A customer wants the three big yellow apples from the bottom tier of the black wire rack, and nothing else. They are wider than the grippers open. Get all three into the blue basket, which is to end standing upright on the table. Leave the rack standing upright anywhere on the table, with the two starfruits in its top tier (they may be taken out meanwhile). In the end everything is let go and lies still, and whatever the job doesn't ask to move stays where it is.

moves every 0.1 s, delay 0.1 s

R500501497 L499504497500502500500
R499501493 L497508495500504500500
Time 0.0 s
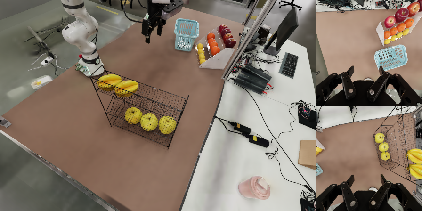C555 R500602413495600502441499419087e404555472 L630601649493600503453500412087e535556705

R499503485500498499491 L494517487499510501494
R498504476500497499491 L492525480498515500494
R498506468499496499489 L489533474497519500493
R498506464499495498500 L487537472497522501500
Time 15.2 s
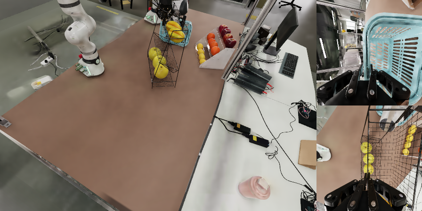C555 R516619490501600498598499518005e396552487 L561667622533533588487594469034e537585658

R509503518501471499495 L501501491493503500513
R508504518502471499495 L500500488488503502500
R508504518502471499495 L499500486481502505500
R508504517502471499495 L497497486476502507500
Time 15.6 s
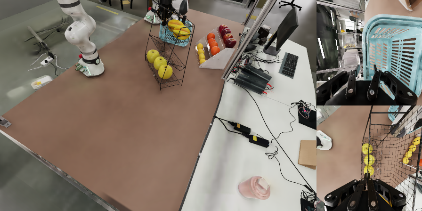C555 R517619490501600498591500542005e396552487 L560667620533537587486593465052e537584659

R508504511502472499495 L497495491473502508500
R508503504502473499495 L498495497473503509500
R507503500502474499495 L499497503473503509500
R507503499502474499495 L500499507474504509500
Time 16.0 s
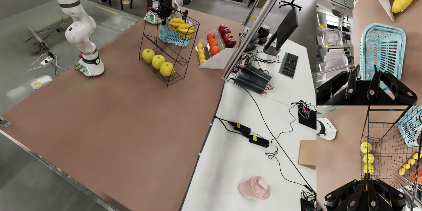C555 R517620494501600499577500564005e397552487 L559666614527562574479579442052e537575668

R507503499502474498495 L501501511474504509500
R507503500502474498495 L501502513475505508500
R506503501502475498495 L502502514475505507500
R506504501502476499495 L502501515475504507500
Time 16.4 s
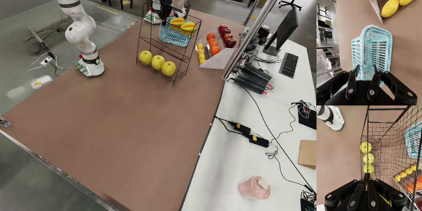C555 R517620493501600499559500581005e397552487 L559666612518582555472558423052e533563683

R505507502502479499495 L502501515474504507500
R505509502502482499495 L503500516474504506500
R505511502502488499495 L504500516474504505500
R504513502502492499495 L505500517474503504500
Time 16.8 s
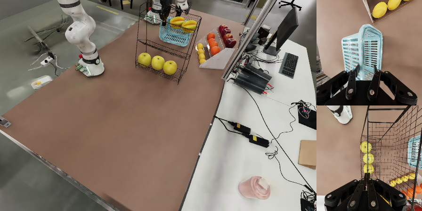C555 R518620492501600499544500590005e397552487 L558666612508593535467536413052e523555695

R504511502502495499495 L506501516481503502500
R503511502502496499495 L506502516483502501500
R503511503502497499495 L505503513483502501500
R503510503502497498495 L504503510485502501500
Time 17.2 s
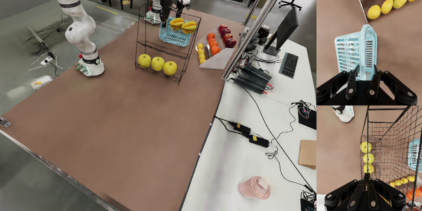C555 R518623492501600500539500592005e397552487 L558665613501599513465512407052e509552705

R503509503502497498495 L504503510487503500500
R503508502502498499495 L503504510492503499500
R502506502502498499495 L502503508494503498500
R502505502502498499495 L501502506496502498500
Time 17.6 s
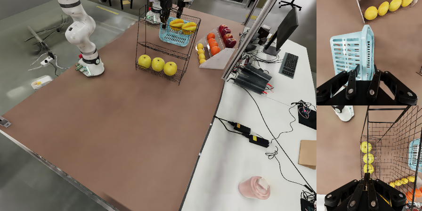C555 R518624492501600500539500592005e398552487 L559665615498600502465502406052e504551708

R502504503502498499495 L501502505497502498500
R502504503502498499495 L501502505497502498500
R502504503 L502502505497502498500
R501503502 L501502505498502498500
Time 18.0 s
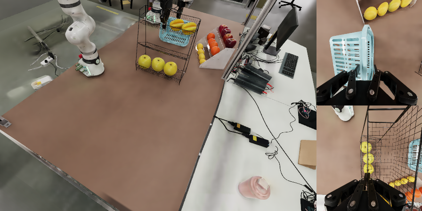C555 R518625493501600500538499592005e398552487 L559665615498600501465500406052e503551709

L501501504
L500500502
hold
hold
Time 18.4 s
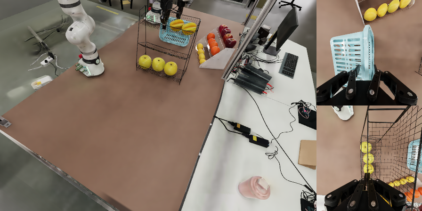C555 R519626493502600501537498593005e397552487 L559665616500600499463499407052e501551711

hold
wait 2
L500501499498500501500
L499501499496500502500
R500501500 L498501501491499504500
